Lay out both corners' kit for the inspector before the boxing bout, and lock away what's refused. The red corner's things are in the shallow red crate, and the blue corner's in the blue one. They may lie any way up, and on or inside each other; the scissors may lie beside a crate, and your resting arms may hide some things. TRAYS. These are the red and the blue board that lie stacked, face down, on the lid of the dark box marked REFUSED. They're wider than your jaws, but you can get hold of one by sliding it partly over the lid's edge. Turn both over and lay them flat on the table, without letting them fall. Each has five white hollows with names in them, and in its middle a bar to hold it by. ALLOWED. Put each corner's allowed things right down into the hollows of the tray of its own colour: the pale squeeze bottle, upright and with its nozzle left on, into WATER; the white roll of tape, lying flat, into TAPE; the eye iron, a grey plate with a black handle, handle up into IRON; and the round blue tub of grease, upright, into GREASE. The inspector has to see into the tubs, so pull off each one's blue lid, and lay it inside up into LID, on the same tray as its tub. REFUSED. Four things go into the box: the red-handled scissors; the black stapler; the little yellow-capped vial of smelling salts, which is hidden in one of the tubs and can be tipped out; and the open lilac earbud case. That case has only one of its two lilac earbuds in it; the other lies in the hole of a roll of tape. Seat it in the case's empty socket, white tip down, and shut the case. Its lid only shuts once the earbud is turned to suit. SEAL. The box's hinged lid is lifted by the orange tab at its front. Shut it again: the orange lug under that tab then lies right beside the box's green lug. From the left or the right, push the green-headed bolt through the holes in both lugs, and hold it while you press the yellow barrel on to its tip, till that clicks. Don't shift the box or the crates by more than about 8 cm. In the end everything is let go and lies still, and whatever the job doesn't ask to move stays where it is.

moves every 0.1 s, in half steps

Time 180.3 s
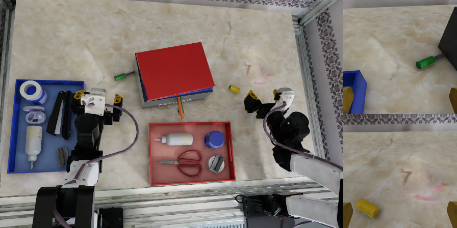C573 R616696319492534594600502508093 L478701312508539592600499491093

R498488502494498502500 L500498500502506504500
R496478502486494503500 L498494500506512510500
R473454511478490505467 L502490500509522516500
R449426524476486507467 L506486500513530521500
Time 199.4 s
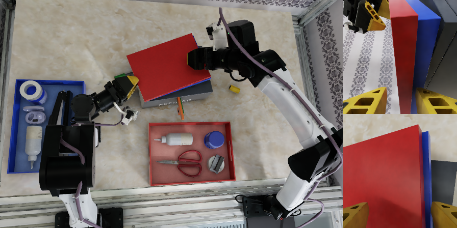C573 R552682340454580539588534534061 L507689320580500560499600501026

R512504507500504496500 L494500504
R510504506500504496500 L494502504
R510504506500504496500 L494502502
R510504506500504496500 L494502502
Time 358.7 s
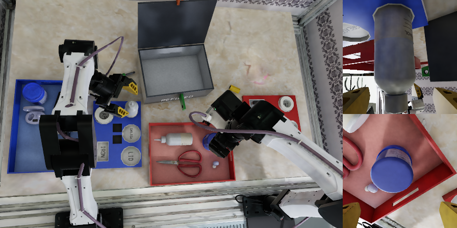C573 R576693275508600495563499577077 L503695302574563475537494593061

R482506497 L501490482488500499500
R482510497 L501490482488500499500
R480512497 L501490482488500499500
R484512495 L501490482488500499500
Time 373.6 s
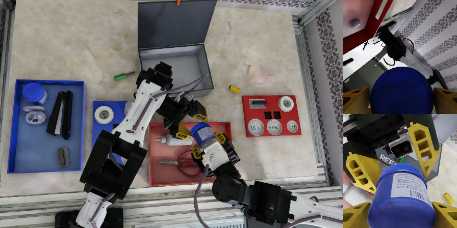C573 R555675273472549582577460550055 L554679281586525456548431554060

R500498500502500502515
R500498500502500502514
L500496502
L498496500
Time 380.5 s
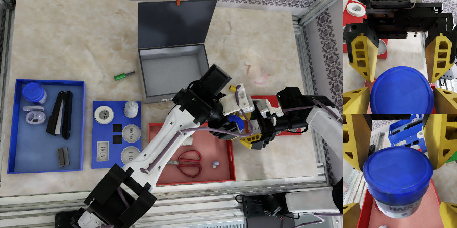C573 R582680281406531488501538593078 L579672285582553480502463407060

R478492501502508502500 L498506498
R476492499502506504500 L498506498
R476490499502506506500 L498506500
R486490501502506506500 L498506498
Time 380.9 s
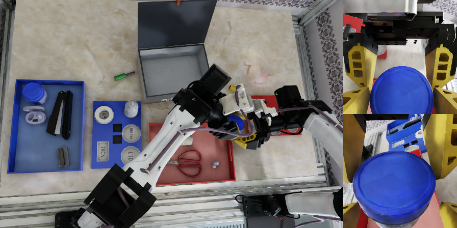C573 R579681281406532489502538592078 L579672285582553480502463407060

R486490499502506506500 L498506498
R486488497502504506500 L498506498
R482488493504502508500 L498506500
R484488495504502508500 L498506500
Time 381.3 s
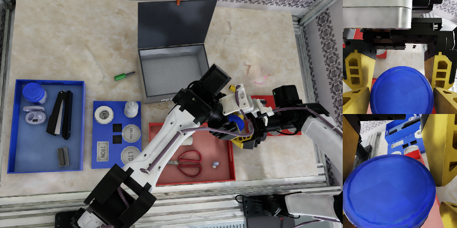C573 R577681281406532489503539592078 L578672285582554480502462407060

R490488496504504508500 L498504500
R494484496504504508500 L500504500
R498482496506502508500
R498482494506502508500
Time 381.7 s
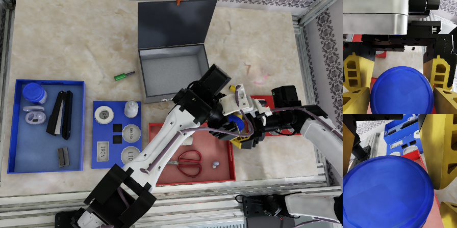C573 R576682282406532490504539592078 L578672284582554480502462407060

R498482494506502508500
R498482494506502508500
R498482494504500506500
R498488498
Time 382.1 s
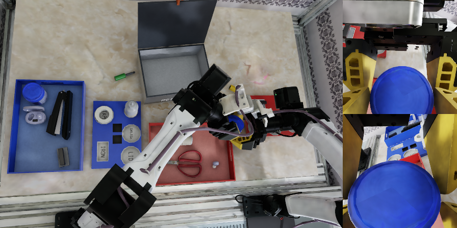C573 R576680281405530491503537593078 L578672284582554480502462407060

R500496498
hold
hold
hold
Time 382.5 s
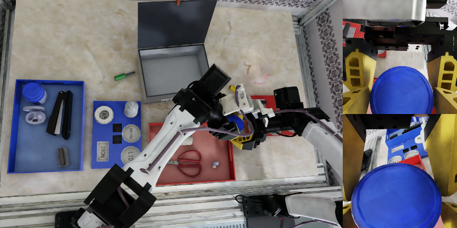C573 R576679281405529491503537593078 L578672284582554480502462407060

hold
R500502498500500500460
R500502500500500500460
R500502500500500500460
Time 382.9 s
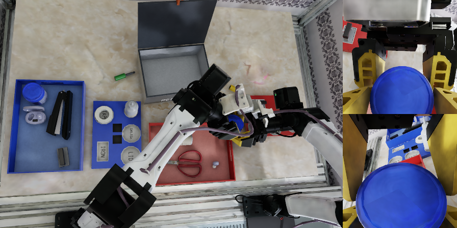C573 R575679281405529491503537593056 L578672285582554481503463407060

R502502502500500500460
R500502502500500500460
R500502502500500500460
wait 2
R500506500 L500496502
R500510498 L498492506498500498490
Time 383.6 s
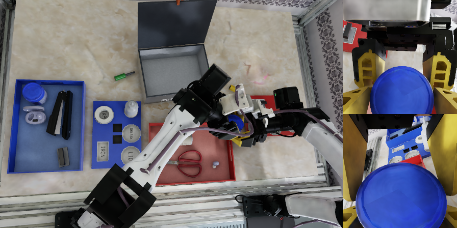C573 R575679281405529491503538593056 L578672285582554481503462407060

R500514496 L498488508
R500518494 L498482510
R500522494 L499474512
R498520496 L501470512
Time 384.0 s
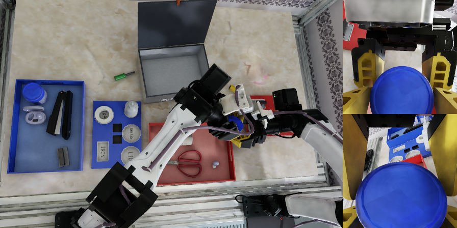C573 R575680280404528491502538593056 L578673284581555479503460408060

R500518496 L501468512504498496490
R500518498 L501468514506498494490
R500518498 L501468514506498492490
R502518498502500494490 L501468514506498492490
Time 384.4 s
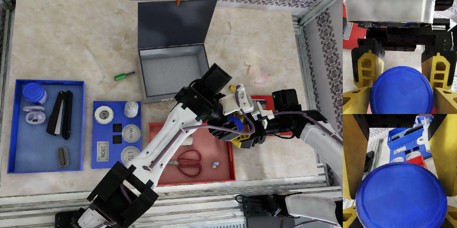C573 R575680280404526491502538592056 L578673284580555478503459409060

R502518498502500494490 L501468514506498492490
R502518498500500492490 L501468514506498492490
R502518498500500492490 L501470514506498492490
R502518498500502490490 L501472512506498492490
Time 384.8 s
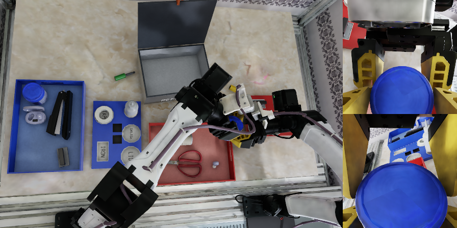C573 R575680280404525491501537593056 L578673284580556478503460409060

R502518498500502490490 L501472512506498492490
R502518496498500490490 L503474512506498492490
R502518496498500490490 L504474510506498492490
R502518496498500490490 L504474510504498492490
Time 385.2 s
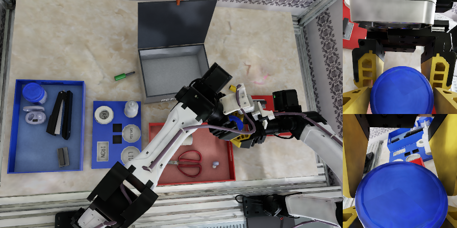C573 R575680280403524492501536593056 L578672284580556478503460409060

R502518496498500490490 L504476510504498492490
R502518496496500490490 L504476508504498492490
R502518494496500490490 L504478508504498492490
R500504496 L500498494
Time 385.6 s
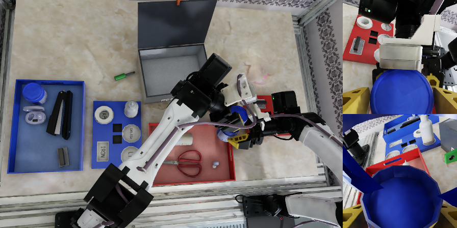C573 R576684280405532492504536593056 L578665290585550484503465407060

R498486500498498506490 L499538470491504512490
R496486500498498506490 L501542470493506512490
R496486502498500506490 L501540472493506512490
R496486504498500506490 L499536476493504512490
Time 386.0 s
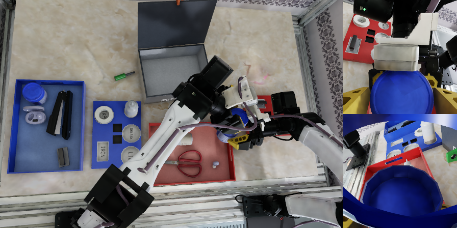C573 R576685279406532491504537593056 L579665288584550482502463407060

R498486506500500506490 L493532486496502510490
R498486506500500506490 L488528495496498510490
R498486506500500506490 L488522501498498508490
R498486506500500506490 L490512504498498506490
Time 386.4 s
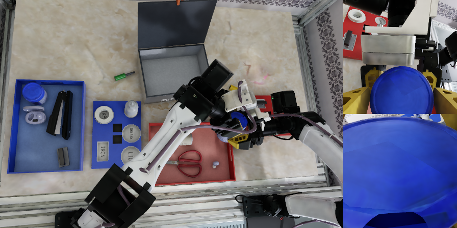C573 R576684279405531491504537593056 L579668286583552480501462407060

R498490504 L492510504498498506490
R500494502 L494510504498496506490
L496506504
L498504506
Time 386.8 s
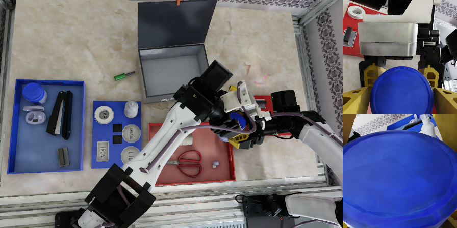C573 R575683279405529491503538593056 L578669286582553480502462408060

L498502504
hold
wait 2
L484500505
L466500508
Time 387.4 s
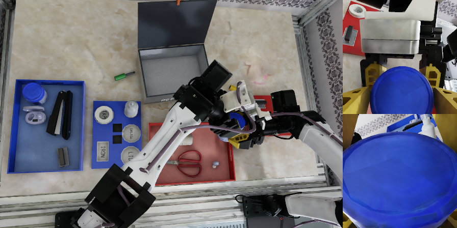C573 R575683279405529491503538592056 L578669286582554481504462408060

L451500512
L448498508
L456490500500506496490
L466486490500508494490
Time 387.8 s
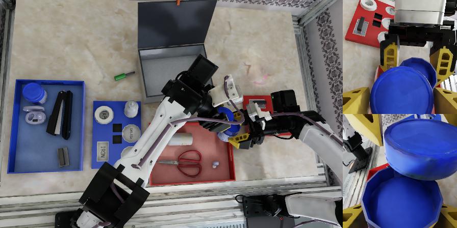C573 R575683279405529491503538593056 L570671290581556484508462408060

L473486487500510494490
L479486485498508494490
L481486485498508492490
L481486487498508492490
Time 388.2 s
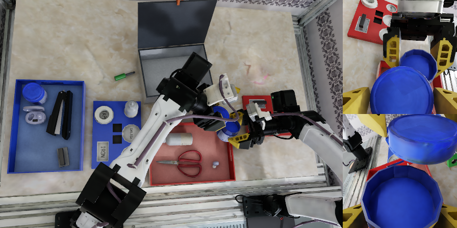C573 R575683279405529491503538593056 L567671291581557483507463407060

L481486487498508492490
L480486489498506492490
L487484485498506492490
L493484484496506492490
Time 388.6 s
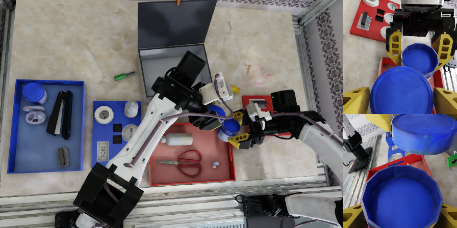C573 R575683279405529491503538593056 L564671291581557483507463407060

L499482484496508492490
L499484484496506492490
L501486486498506492490
L501484488498506492490
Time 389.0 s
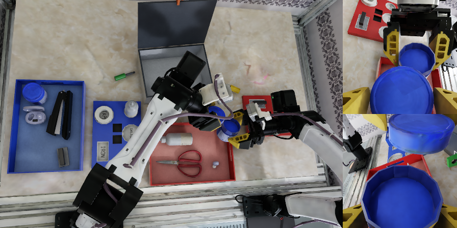C573 R575683279405529491503538593056 L564671290581556482505462408060

L500486490498506494490
L498490492
L498494496
L500494500
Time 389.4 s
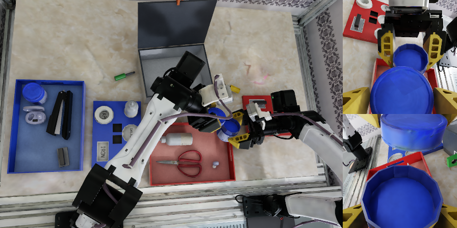C573 R575683279405529491503538593056 L564670289582554480503461408060

L500496500
L502496502
L502496502
L502496502
L502496502
L502496502
L502496502
L502496502
L502496502
L500498502
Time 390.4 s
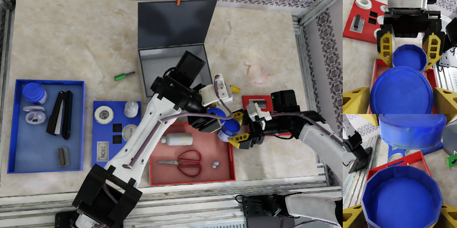C573 R575683279405529491503538593056 L564669289582554480502461408060

hold
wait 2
R506490502504508496490
R514480505506514492490
R544478508513522487490
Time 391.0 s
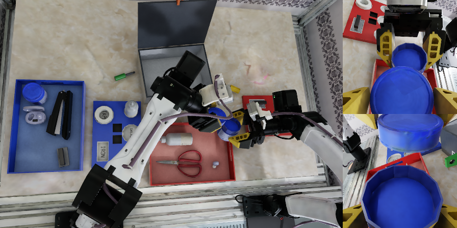C573 R576681280405531494505536593056 L564669289582554480502461408060

R572482509517528481490
R578496508511528480490
R580514500507522480490
R580522494507516480490
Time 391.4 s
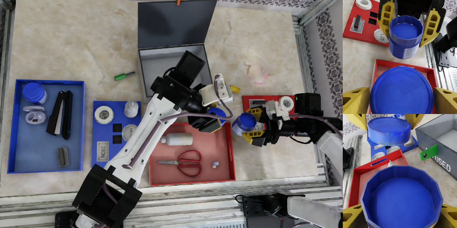C573 R588679284408537510522530593056 L564669289582554480502461408060

R586524496509516480490
R560516495509508484490
R558520497509506486490
R564526499507506486490
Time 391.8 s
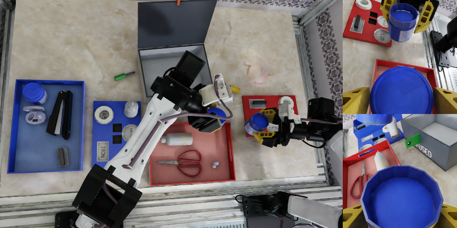C573 R599682285411542519531524592056 L564669289582554480502461408060

R580532502507512486490
R560524499505508488490
R556524497505504488490
R560528497505506488490
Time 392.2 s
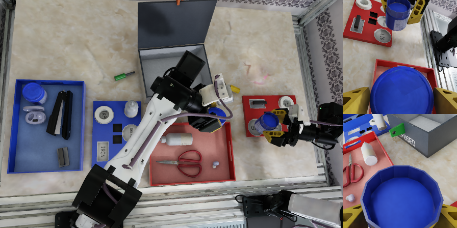C573 R610685287415545527539519590056 L564669289582554480502461408060

R576536499505510486490
R556530495503506488490
R552532496503506488490
R558534497505508488490
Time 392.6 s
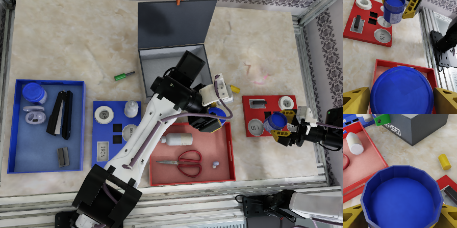C573 R620690288419548534545514588056 L564669289582554480502461408060

R572544499505512486490
R558536499503508488490
R552542502507508484490
R548544504509510482490
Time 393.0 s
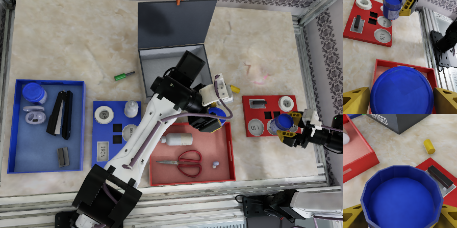C573 R630695289424550541552509585056 L564669289582554480502461408060

R552548504509512482490
R544550500505512486490
R528554493500512490490
R514552491500510490490
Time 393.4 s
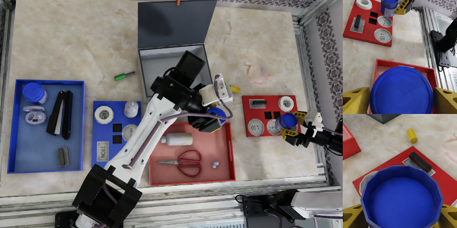C573 R637700291430553549558501582056 L564669289582554480502461408060

R510548490500512492490
R508538492498510492490
R508532494498508494490
R504530494496506496490
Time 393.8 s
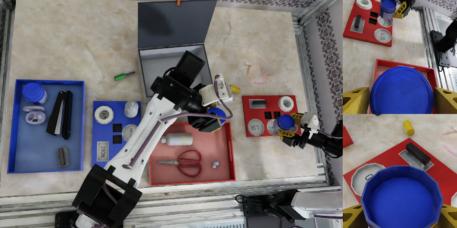C573 R638704291433554552560497580056 L564669289582554480502462408060

R500532490496506498490
R499534488494506500490
R499536486492504502490
R499530488492504502490
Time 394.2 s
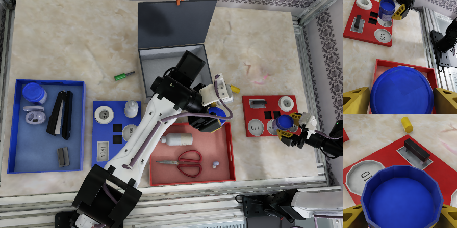C573 R638706292434554553560496580056 L564669289582554480502462408060

R497524488492504502490
R497518486494504500490
R497518486492504502490
R495516484492504502490
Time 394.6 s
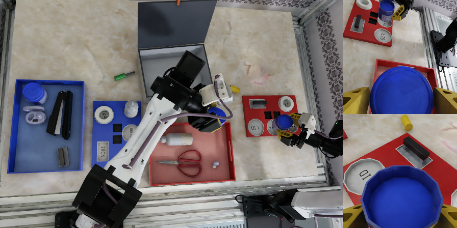C573 R638707292434554553560495580056 L564669289582554480502462408060

R495516486492504502490
R497514488492502502490
R500508494
R502504498
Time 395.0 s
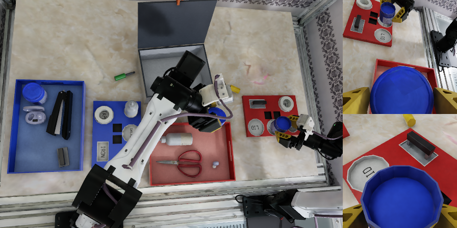C573 R638709290435555552561498579056 L564669289582554480502462408060

hold
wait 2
R494500500
R490500500502500502490
R490504500
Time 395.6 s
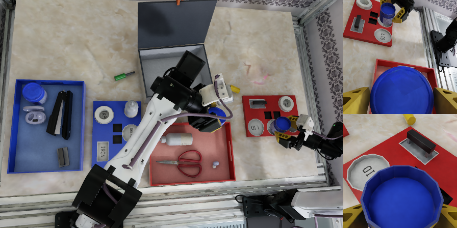C573 R638709290435556552562499579056 L564669289582554480502462408060

R492508500
R496508504
R496510504
R494508504
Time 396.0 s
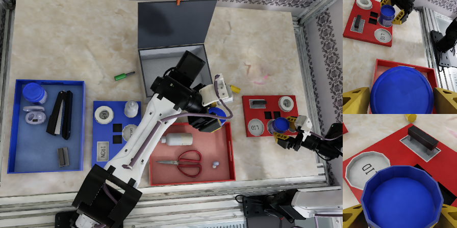C573 R638711290435556552562499578056 L564669289582554480502462408060

R494504502
R492500506
R488498507
R484498509
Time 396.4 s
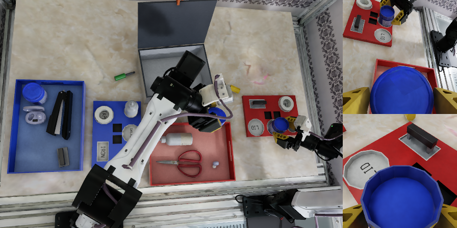C573 R638712290436556552563499578056 L564669289582554480502462408060

R481496511
R484496509
R488496505
R490496504
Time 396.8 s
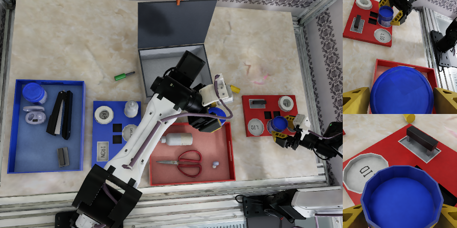C573 R637712291435555553563500578056 L564669289582554480502462408060

R490496504504496498490
R490496504504496496490
R490496504504496496490
R492496502502496496490
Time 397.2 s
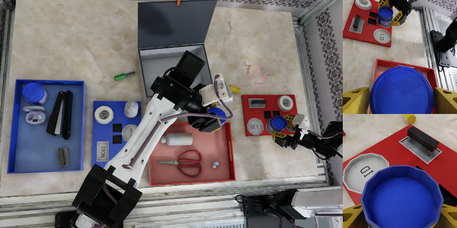C573 R636712291435554553563500578056 L564669289582554480502462408060

R496496502
hold
hold
hold
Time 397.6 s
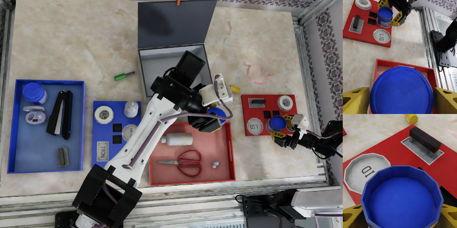C573 R635712291435555552562499579056 L564669289582554480502462408060

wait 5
R502500500502502502490
R504502500504502504490
R502506500504502504490
R500508500504500506490
R500510500509500512490
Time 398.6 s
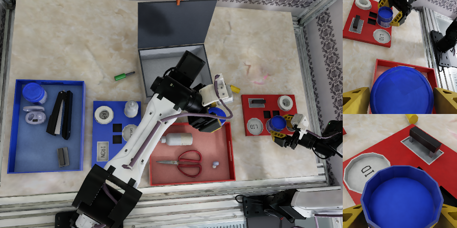C573 R635712291435556552561498579056 L564669289582554480502462408060

R500510500513500517490
R500512500517500523490
R498512500519500525490
R498512500519498525490
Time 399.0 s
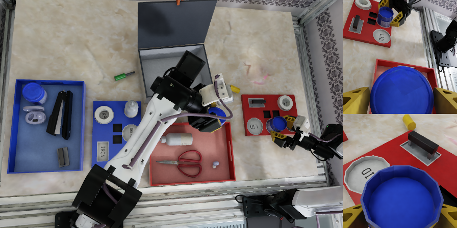C573 R636712291431546556563499578056 L564669289582554480502462408060

R498512502519498523490
R500510500515498517490
R500512498512496509490
R502512498508496502490
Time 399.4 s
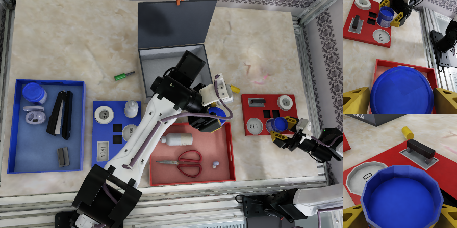C573 R636712291428536559563500578056 L564669289582554480502462408060

R502514498
R500514498
R500514500
R500514500
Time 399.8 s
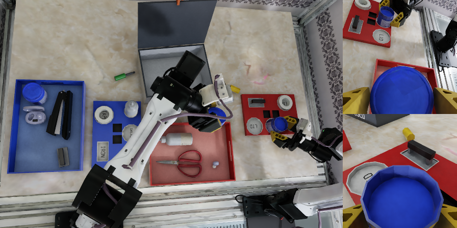C573 R635711291427534559562499578056 L564669289582554480502462408060

R500514500
R502514498
R502514498
R502512496494500496490
